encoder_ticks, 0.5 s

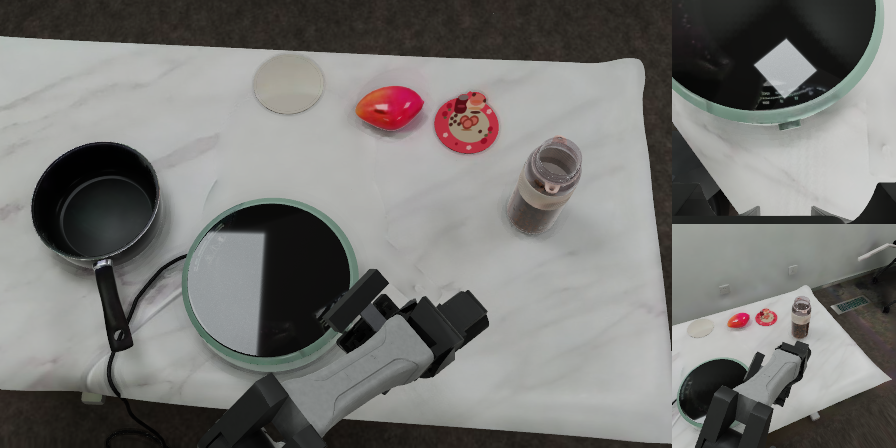R joints -70 83 56 -66 -29 -100, 120 -201 81, 43 21 -88, 48 -88 3, 44. Camera -141 -40 1257, 38 -12 -92, -31 -95 0
1252,2998,2690,1296,1722,913,44

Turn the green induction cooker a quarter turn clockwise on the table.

1245,3000,2702,1226,1702,851,44
